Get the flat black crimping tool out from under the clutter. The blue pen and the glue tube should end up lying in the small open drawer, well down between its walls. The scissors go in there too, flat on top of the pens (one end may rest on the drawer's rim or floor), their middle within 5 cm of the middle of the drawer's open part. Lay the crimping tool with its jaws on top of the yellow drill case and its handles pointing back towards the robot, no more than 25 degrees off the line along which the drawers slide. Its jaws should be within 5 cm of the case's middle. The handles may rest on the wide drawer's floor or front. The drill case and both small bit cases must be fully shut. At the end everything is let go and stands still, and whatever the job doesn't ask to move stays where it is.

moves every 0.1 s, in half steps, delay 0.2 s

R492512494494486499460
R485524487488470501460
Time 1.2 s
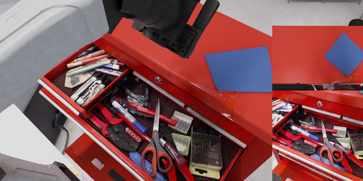C554 R524589342551566555574500433073

R479536480484458500469
R472550476480450503491
R461564474475446506509
R455572474471442509500
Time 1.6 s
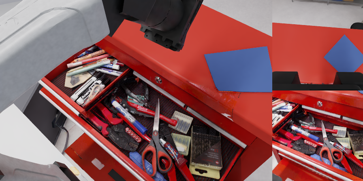C554 R525590341547566559581495442032

R452576470470442511500
R452578468470440511500
R449578467470442513500
R449580467468440514500
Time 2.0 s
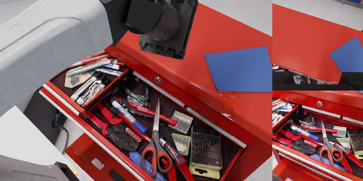C554 R522594339535570562591489461028

R449580467469440515500
R449584465469442515500
R451588464467442518500
R448586463467442518500
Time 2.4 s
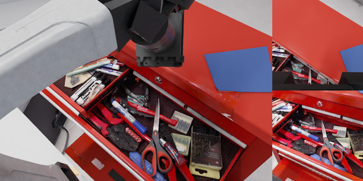C554 R518600335519577561598484490028

R450582462467444516500
R448580461469444515500
R448580461469444517500
R449578465469444517500
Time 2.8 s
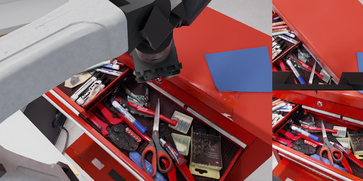C554 R515606332507584555598484513028

R448578469469442517500
R448574469469444517500
R447578473471446517500
R449576477473454515500
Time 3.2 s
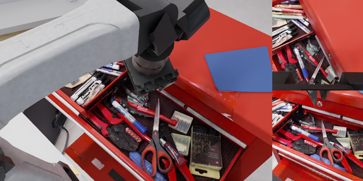C554 R512614329493590543590488541028

R456570477475464514500
R462562480478472511500
R471556480480478511500
R473552480479482509500
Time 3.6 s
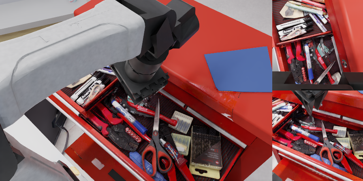C554 R507620329484592536582492556028

R477550483481484508500
R478548485483486508500
R480548486483488506500
R483548490485488506500
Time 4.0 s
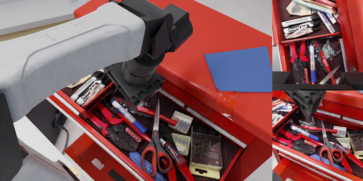C554 R505624328480593531577496563028

R487542489487490505500
R491536488487492505500
R493530487489494505500
R491530488489494505500
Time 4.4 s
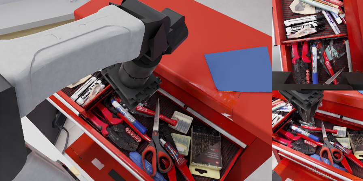C554 R504626328478593528575498566028

R491528488489494505500
R491528488489496505500
R491524488491496504500
R494514491495498503500
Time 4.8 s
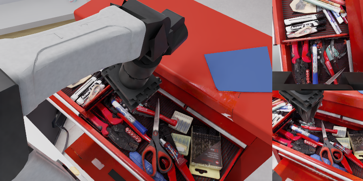C554 R504628328478594527575499566028

R497506497
R500502498
hold
R494526510
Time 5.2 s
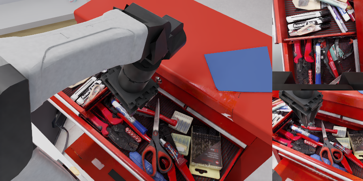C554 R503630327476594524574502567028

R490544519500498500500
R490544519
R495540522
R503532524503506497500
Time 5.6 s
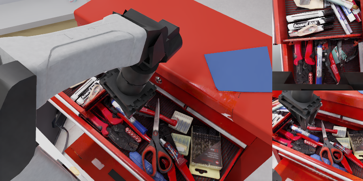C554 R500636328474594521571505570028

R501530522503506497500
R502524516501506498500
R501520512501506498500
R503516512502506500500
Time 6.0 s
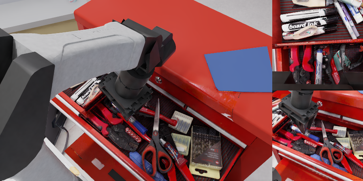C554 R500640330474594521571504571028

R500516508502506500500
R499516506502506500500
R497516505502506500500
R497516505502506500500
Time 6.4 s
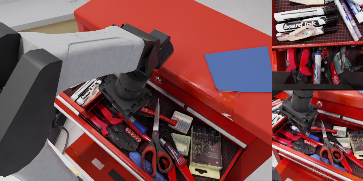C554 R500644331475594521571503571028

R499512504502506500500
R501506506500506500500
R501502506500506500500
R501500504500506500500
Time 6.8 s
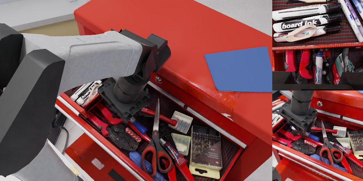C554 R499646331475594522571502571028

R503498503502506500500
R503496503502506500500
hold
hold
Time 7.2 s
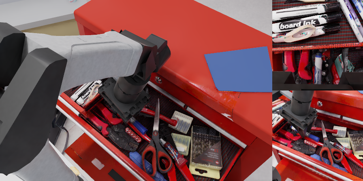C554 R499646331476594522571502570028

hold
hold
R500498500500500500472
R500498500500500500472
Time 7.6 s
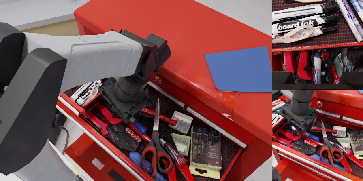C554 R499646331476594522573503569028

R500498502502500500485
R500498500500500500488
R500498502500500500488
R500498502500500500488
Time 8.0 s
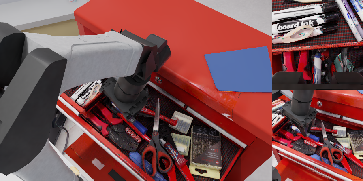C554 R499646331476594522573503569012

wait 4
R500474500502502500490
R502452500502506500490
R502430500502522501490
R501416498502536501490
R496416491501548504490
R492420481499554506490
R487428480497556507490
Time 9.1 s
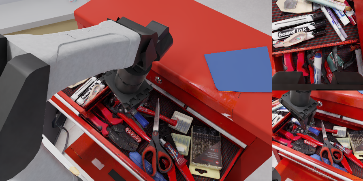C554 R500637333480594527579499561012

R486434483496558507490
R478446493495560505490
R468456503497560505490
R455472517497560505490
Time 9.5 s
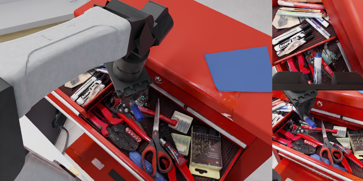C554 R500626333488593534594500535012

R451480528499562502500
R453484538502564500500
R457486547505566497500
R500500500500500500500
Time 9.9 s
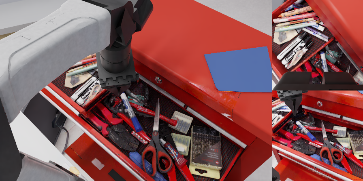C554 R490624337494594533599503511000

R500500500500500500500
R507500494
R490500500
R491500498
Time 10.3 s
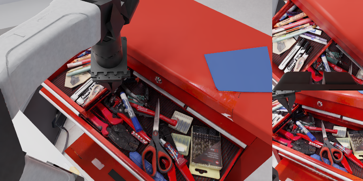C554 R490624338498594533600501502000

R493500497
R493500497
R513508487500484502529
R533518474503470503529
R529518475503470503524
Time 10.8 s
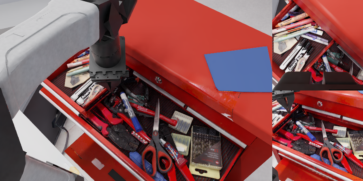C554 R489624338498594533600501504005

R528524471503466505500
R519524475505460505500
R517524476506460507500
R513522478504466507500
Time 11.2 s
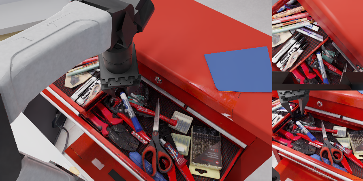C554 R496625335495594534599500513030

R506520482504468507500
R502522483502472508500
R499524480498476511500
R497526478496478511500
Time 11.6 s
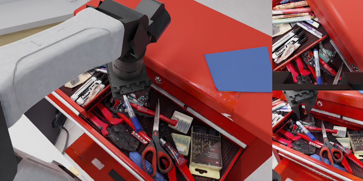C554 R501626333491592537596498527030

R497526478496478511500
R497524480498480511500
R495522481498482511500
R490522484496486511500
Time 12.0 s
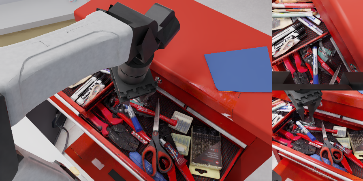C554 R503627332488592537594498534030

R485520487496488511500
R483518488496492511500
R483518488496494511500
R483518488496494511500
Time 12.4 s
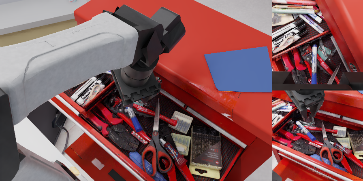C554 R504628331487592537593498538030

R485516489496496509500
R490510494497498507500
R495502497
hold
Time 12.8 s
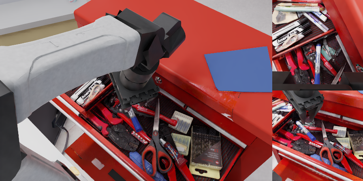C554 R502630330482592535592503540030

hold
hold
hold
R500522516
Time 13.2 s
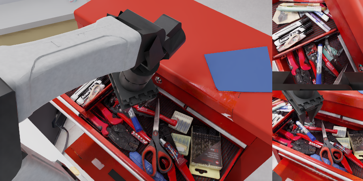C554 R502630330481592535591503540030

R498542527500504498500
R500544529
R504540536504506493500
R513530540508508490500
R516528541507508488500
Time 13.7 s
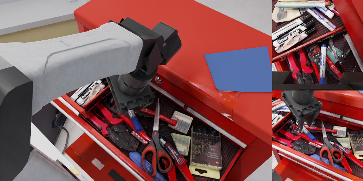C554 R499636330478592532591508540030

R517524537506506488500
R517522531506506488500
R518518525506506488500
R517518521504506489500
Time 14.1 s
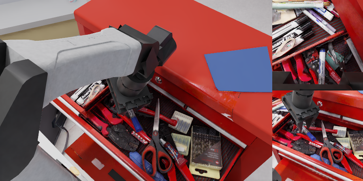C554 R499641333479592534592507539030

R515518519504504491500
R515518519502504491500
R514520517502504491500
R514514517502504489500
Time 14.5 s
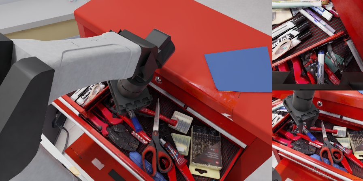C554 R499643334479592534592506539030

R514508515504502489500
R514502515504502489500
R515500513504504489500
R515500513502504489500
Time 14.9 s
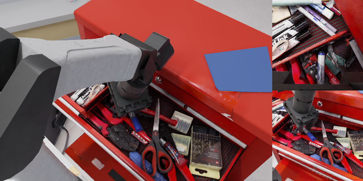C554 R499645334479592534592506539030

R515500513502504491500
R513498511502502491500
R512498507501502494500
R507498504
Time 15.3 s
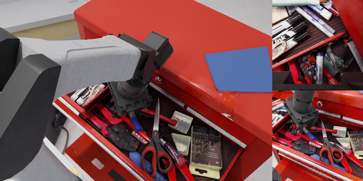C554 R499646335481592535592504538030

R504498501
hold
hold
hold
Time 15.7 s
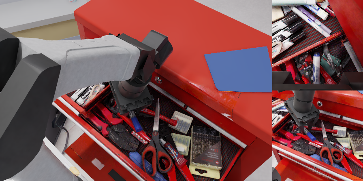C554 R500646336484592535593502537030

R498498500
R496498501
R496498501500500500471
R496498501500500500471
R498498500502500500485
R500498500502500500488
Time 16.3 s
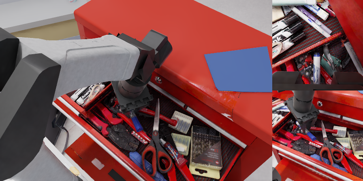C554 R500646336484592535593502537014

R500498498502500500488
R500498500502500500488
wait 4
R500476498502502500490
R501454498502504500490
R501422494502520501490
R498398492500534502490
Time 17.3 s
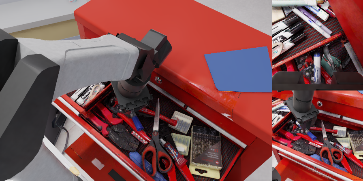C554 R500644336485592536593501537012

R494390491501546504490
R485394487497552505490
R469426489494554508490
R454450496490556511490
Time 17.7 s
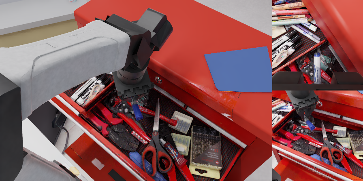C554 R501631338492590543597497523012

R441476510490558511490
R439484520492560508490
R441486530497564503490
R447484537500566500490
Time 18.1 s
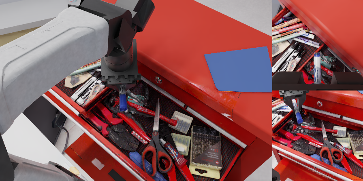C554 R494624340499590543600501501012

R453484546503568497490
R455482552507568496490
R456484557507570496490
R456490559505570497490
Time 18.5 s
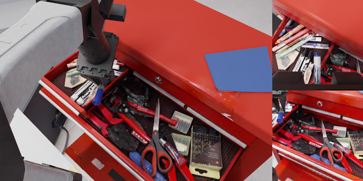C554 R481623345510592539596501472012

R460496557505570497490
R460500550503568497490
R472518531501560498490
R483532516500550498490
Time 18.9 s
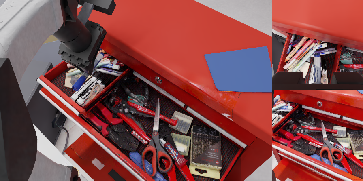C554 R472623354522590538584501446012

R495538503497538497490
R499542496495528497490
R499546494493518497490
R499542496493512497490
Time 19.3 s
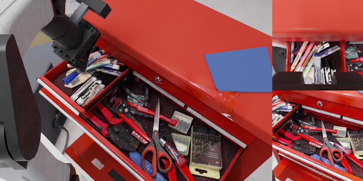C554 R469626356530589534572502431012

R500536500495508497490
R498532500497506497490
R498532499497504497490
R496532499
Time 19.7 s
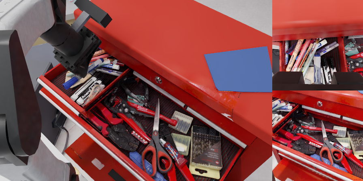C554 R469630355531589532569502428012

R496528499
R498522500
R500518500
R500516500
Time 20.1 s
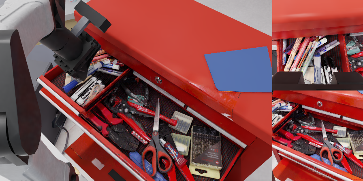C554 R468632355532589532568502427012

R500516500493500497490
R501516498493500497490
R500514498
R500506498
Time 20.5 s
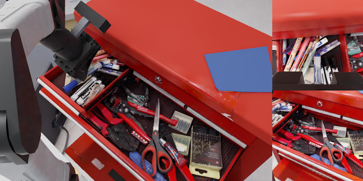C554 R469634355532589531568501427012

hold
hold
hold
R500500498500500500514
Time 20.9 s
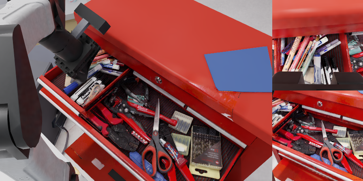C554 R468634355533589530568500427012

R500500500500500500510
R500500498500500500510
hold
hold
hold
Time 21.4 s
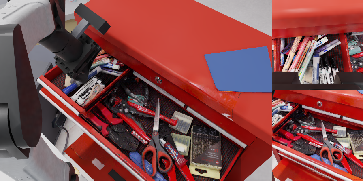C554 R468634355533589530568500427020

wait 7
R504466499500496500500
R505432497500490500500
R524418480502480500513
R542412468504468501513
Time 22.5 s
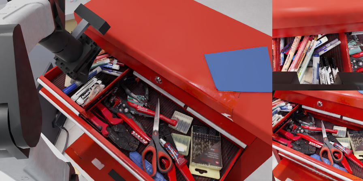C554 R469634354533590529568498427021

R540432462502470501506
R546460452499464502500
R547486444495458503500
R551500435493454504500
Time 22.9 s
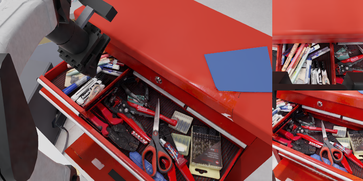C554 R476622352533587537575500434034

R556498440499450502500
R552496451505446503500
R550496458507446504500
R551500462509446502500
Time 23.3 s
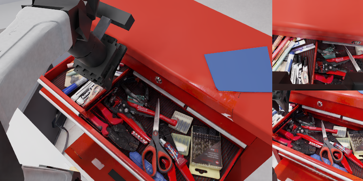C554 R487624339526589536584497445034

R550502466509446502500
R551506463511446502500
R532500480511454502500
R531502483512454499500
